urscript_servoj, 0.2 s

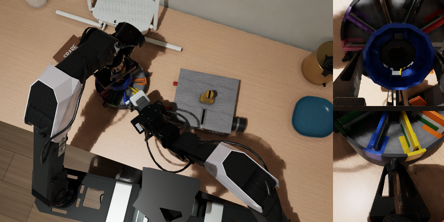R joints 62 130 -79 -17 -12 2, 296 151 40, 50 62 -61, 77 -63 -1, 6. L joints -21 118 -104 66 9 -71, 359 226 86, 8 9 -99, 76 -65 0, 79. Camera 99 21 929, 22 5 -98, 21 -98 0
servoj([1.0869, 2.2774, -1.3817, -0.3047, -0.2141, 0.0314]) # right
rq_move(239) # right
servoj([-0.3625, 2.0633, -1.8174, 1.1484, 0.1645, -1.2344]) # left
rq_move(40) # left

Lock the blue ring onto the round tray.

servoj([1.0870, 2.2773, -1.3817, -0.3043, -0.2141, 0.0323]) # right
rq_move(255) # right
servoj([-0.3693, 2.0679, -1.8229, 1.1567, 0.1645, -1.2349]) # left
rq_move(152) # left
